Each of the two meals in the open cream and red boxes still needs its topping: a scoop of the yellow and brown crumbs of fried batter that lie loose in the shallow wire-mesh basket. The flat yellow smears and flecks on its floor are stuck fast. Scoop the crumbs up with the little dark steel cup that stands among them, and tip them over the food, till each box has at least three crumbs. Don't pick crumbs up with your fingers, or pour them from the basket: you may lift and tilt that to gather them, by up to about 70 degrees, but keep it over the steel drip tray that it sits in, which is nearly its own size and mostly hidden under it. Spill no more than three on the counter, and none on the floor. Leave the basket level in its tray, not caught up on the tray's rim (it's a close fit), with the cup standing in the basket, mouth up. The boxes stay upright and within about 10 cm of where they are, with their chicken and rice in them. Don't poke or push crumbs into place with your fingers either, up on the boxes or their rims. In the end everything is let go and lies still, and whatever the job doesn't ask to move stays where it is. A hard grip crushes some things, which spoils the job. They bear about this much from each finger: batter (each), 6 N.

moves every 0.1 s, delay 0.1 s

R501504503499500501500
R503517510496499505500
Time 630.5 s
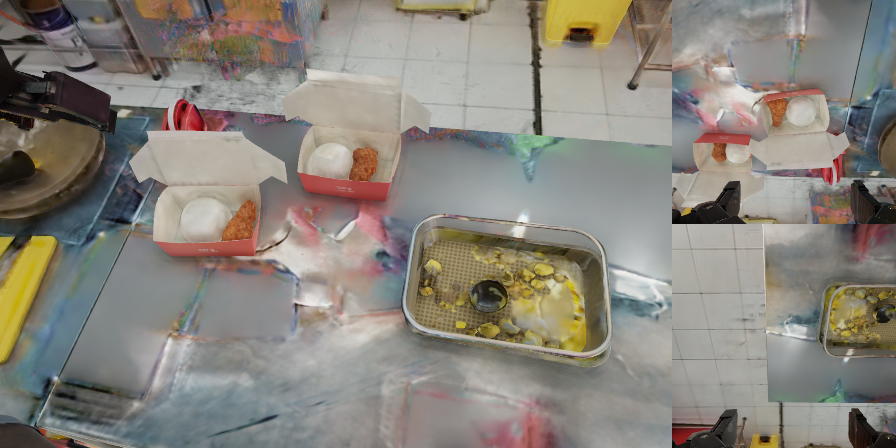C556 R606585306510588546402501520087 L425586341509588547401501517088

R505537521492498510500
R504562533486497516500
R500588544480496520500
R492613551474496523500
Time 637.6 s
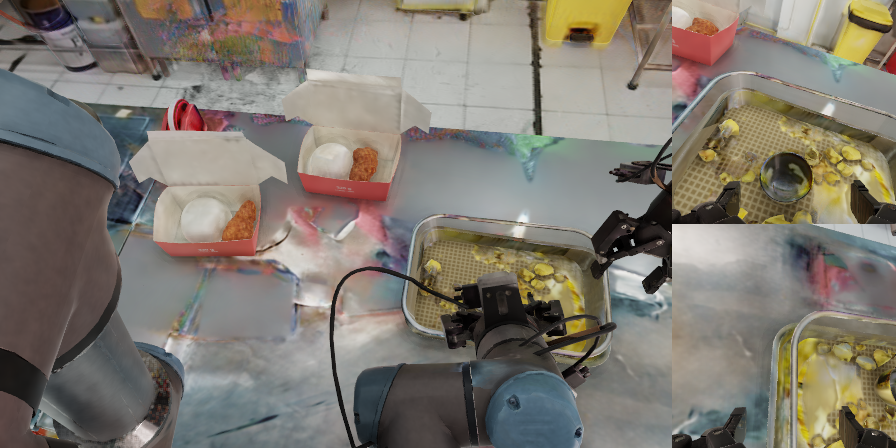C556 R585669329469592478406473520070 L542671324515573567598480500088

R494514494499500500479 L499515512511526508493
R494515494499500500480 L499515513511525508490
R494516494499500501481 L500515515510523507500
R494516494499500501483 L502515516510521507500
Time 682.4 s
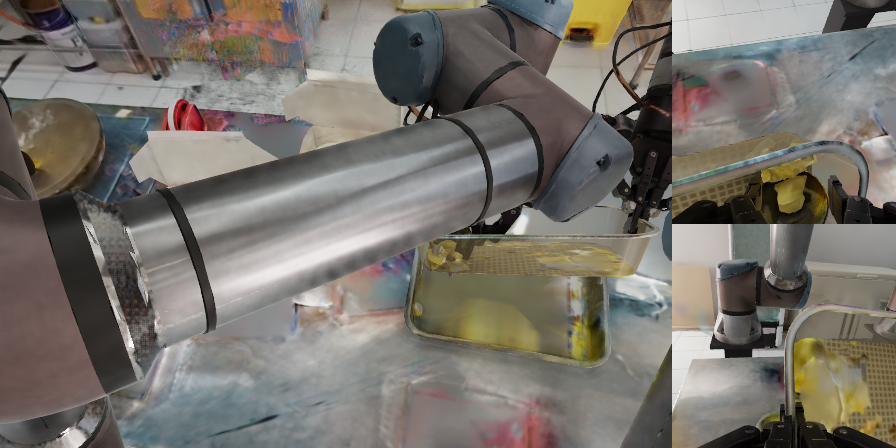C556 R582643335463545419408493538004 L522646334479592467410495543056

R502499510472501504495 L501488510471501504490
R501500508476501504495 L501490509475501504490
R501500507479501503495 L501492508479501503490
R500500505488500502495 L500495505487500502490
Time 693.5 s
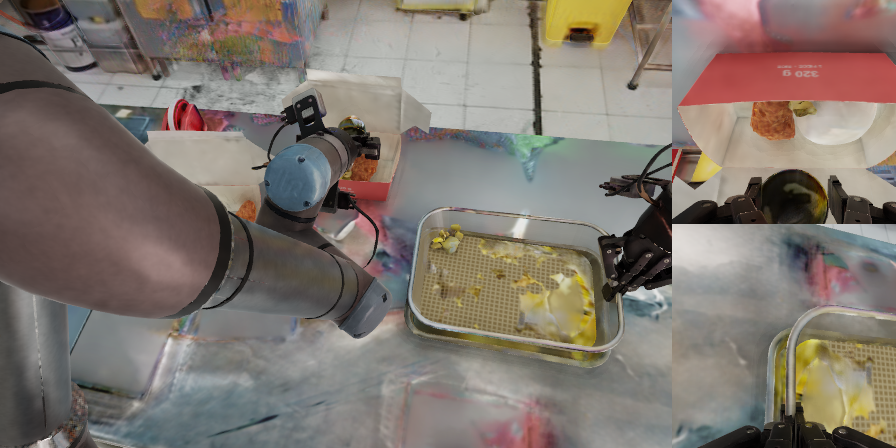C556 R582672326469592477406474521004 L490665405519558579403500523056

L501502500505500499490
L501502500503500499490
hold
hold
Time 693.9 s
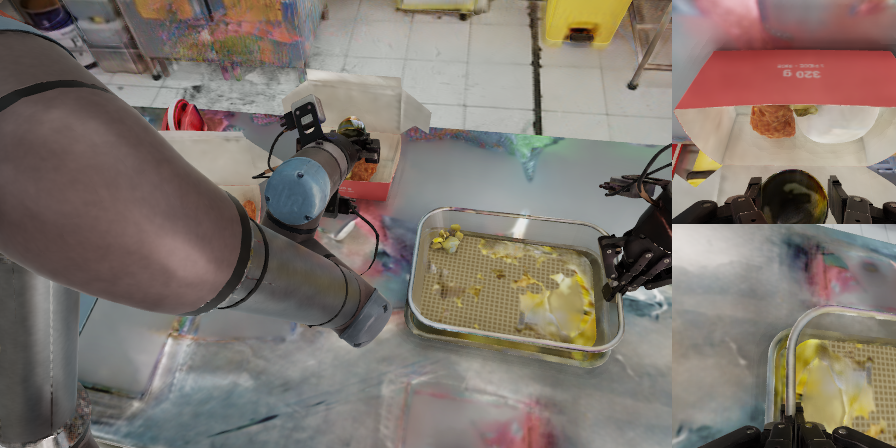C556 R582672326469592477406474521004 L490665405519555581403500523056

hold
hold
hold
hold
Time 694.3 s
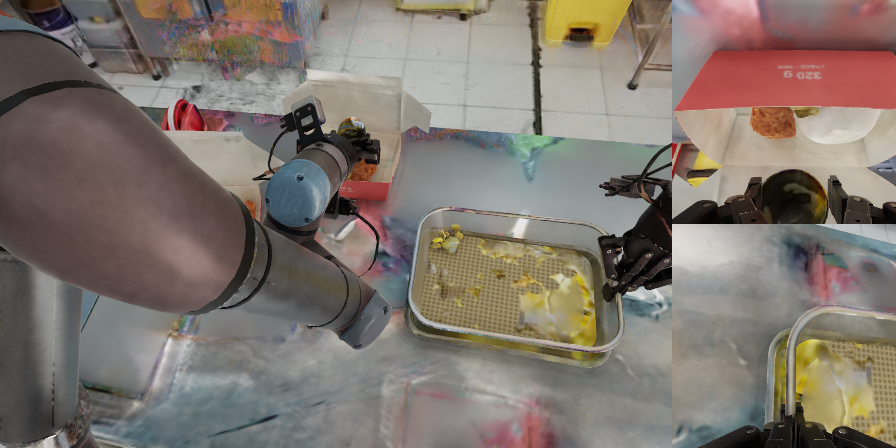C556 R582672326469592477406474521004 L490666405519555582403500523056

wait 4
R501500500 L500497500498500501490
R501501500 L500496499496500501490
R502503500 L499491498490500503490
R503504499 L499487497485500504490
R503506499 L498483495480500505490
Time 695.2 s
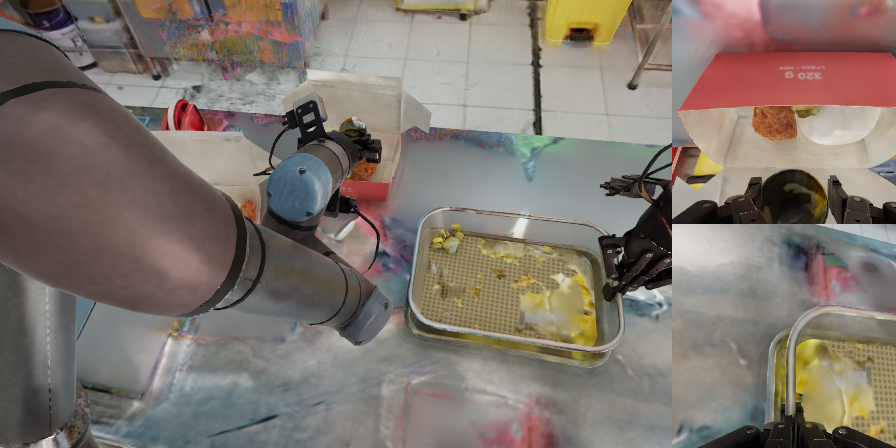C556 R583672326469592477406474521004 L491665405518559578403500523056

R503508497 L498481494477500505490
R502509497 L499479493475500506490
R501510496 L499478492474500506490
R500508497 L499482493479500505490
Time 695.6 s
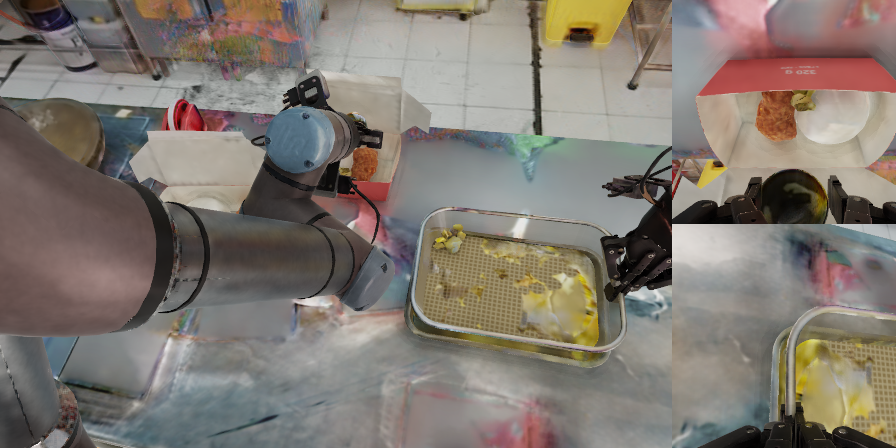C556 R584673326470593478406474521004 L491661403515574565403499523056

R500508497 L499483493480499504490
R499507497 L500484493481499504490
R499507497 L500485494483499504490
R499506497 L501485495483499504490
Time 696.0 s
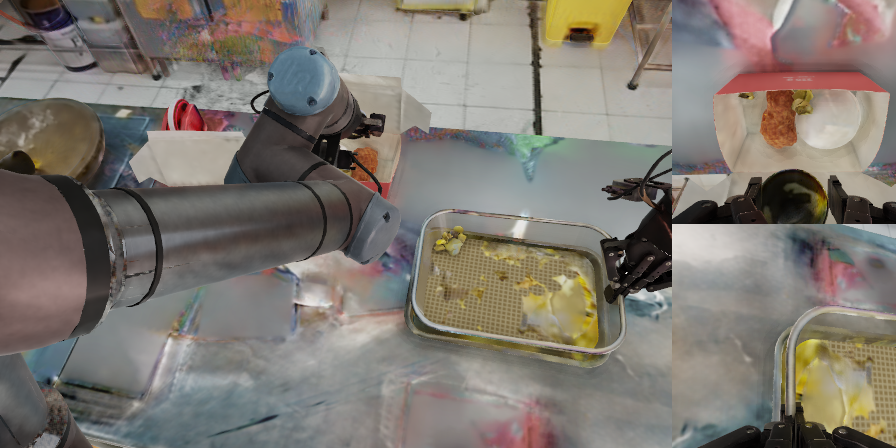C556 R584675326470593478406474521004 L491657402512585552403500523056

R499506498 L501486495484500504490
R499506498 L501486495484500503490
R499506498 L501488496486500503490
R499506498 L500489496487500503490
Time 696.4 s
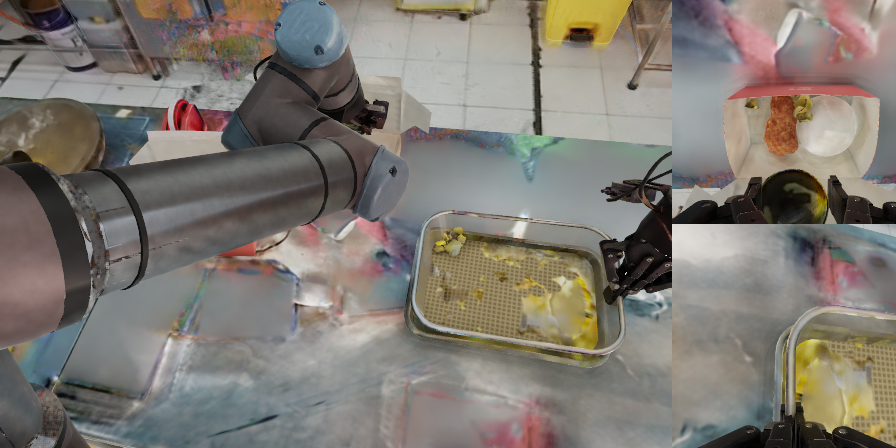C556 R584675326470593478406474521004 L492655401510591541403500523056

R499505497 L500490497488500503490
R499505497 L500491497489499502490
R499505497 L500492497490499502490
R499505498 L500493497491499502490
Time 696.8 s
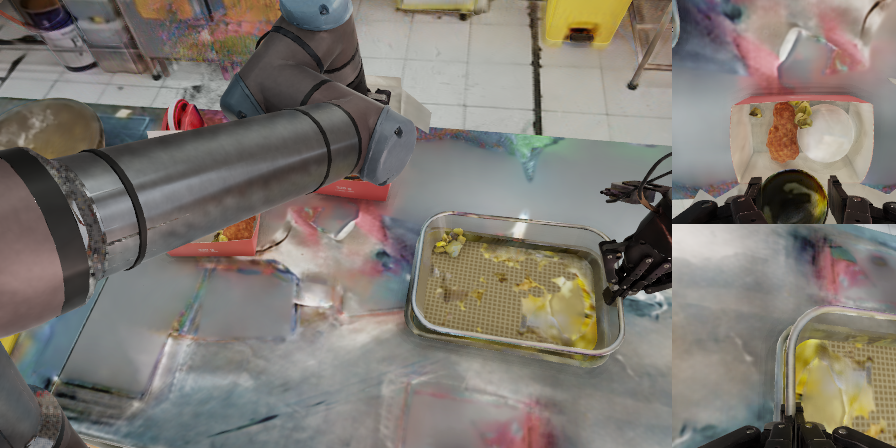C556 R584676326470593478406474521004 L492652400507595531403500523056

R499504498 L500494498492500502490
R499503499 L500495498492500502490
R499502499 L500495498493500502490
L500496498494500502490
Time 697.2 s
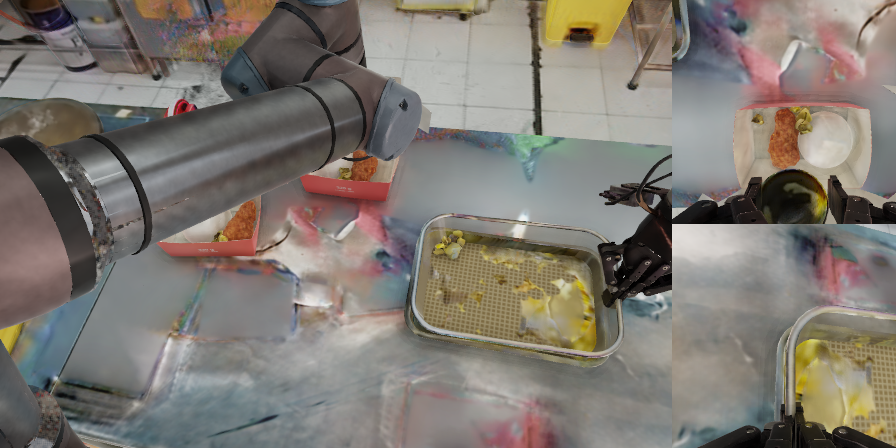C556 R584677326469592477406474521004 L492650399506597525403500523056

L500496499494500501490
L500496499495500501490
L500497499495500501490
L500497499495500501490
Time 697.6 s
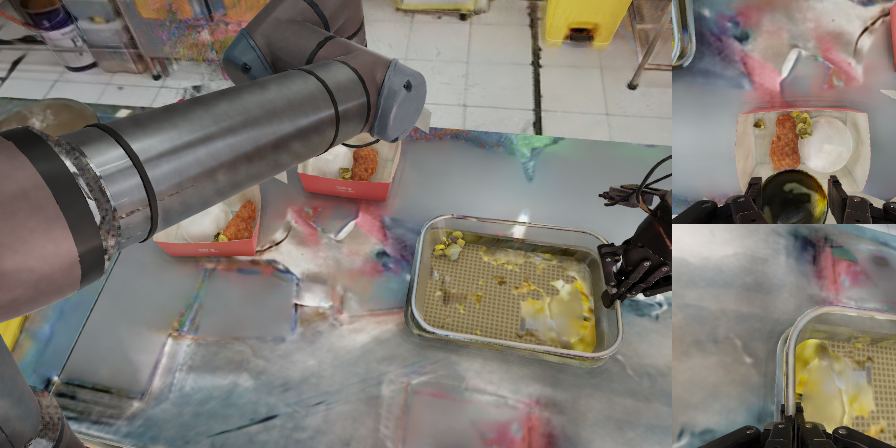C556 R584677325469592477406474521004 L493649398505598519403500523056

L500497499495500501490
L500497499495499501490
L500497499495499501490
L500497499495499501490
